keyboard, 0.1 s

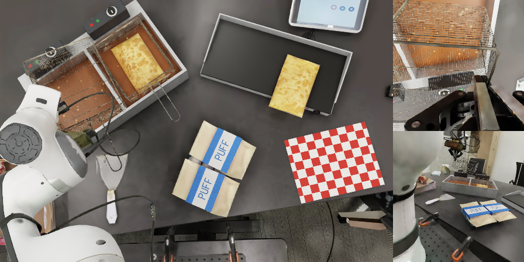R -447 772 158, -37 86 34, -84 -16 -51, 5. Camera 1072, -5 99 13, 100 5 0

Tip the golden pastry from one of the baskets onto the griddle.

> a7 f5 s1 l1 x4
